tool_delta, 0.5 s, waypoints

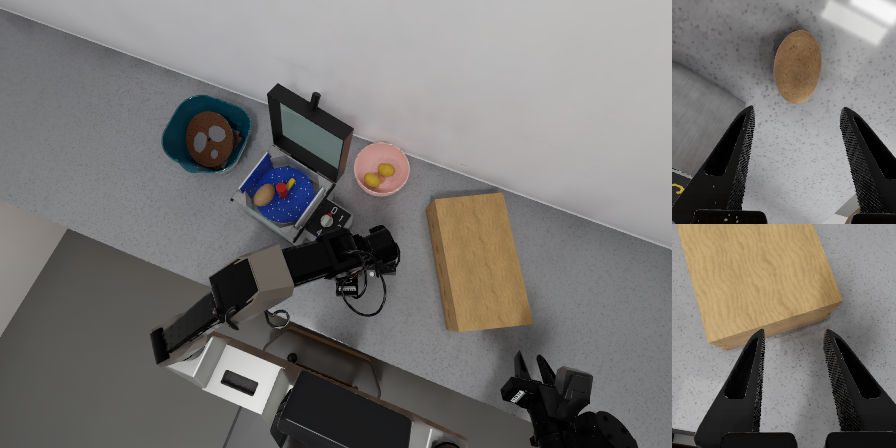R 372 692 -95, 16 64 75, 98 0 -21, 39. L 30 814 88, 9 100 2, 1 2 -100, 55. Camera 907, 0 97 24, 100 0 0

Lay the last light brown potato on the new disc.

R500500500500500500501 L497503571500499501501
